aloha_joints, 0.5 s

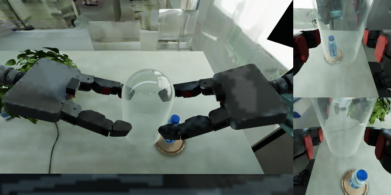R joints 155 -44 41 101 -62 64 -42, 402 -59 368, 5 90 -44, 100 -6 -1, 106. L joints -24 27 28 -110 18 -47 -103, 405 60 377, -2 -90 -43, -100 2 0, 106. Torso joints 556. Base. Head 0 49. Camera 136 -1 747, 66 0 -75, 0 -100 0
[-0.412, 0.473, 0.488, -1.924, 0.313, -0.822, -1.799, 1.00, 2.706, -0.768, 0.709, 1.767, -1.090, 1.115, -0.726, 1.00, 0.556, 0.000, 0.000, 0.000, -0.001, 0.850]

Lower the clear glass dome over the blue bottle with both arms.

[-0.363, 0.852, 0.452, -1.634, 0.140, -0.788, -1.736, 1.00, 2.689, -0.710, 0.862, 1.515, -1.008, 1.355, -0.907, 1.00, 0.556, 0.000, 0.000, 0.000, -0.001, 0.848]
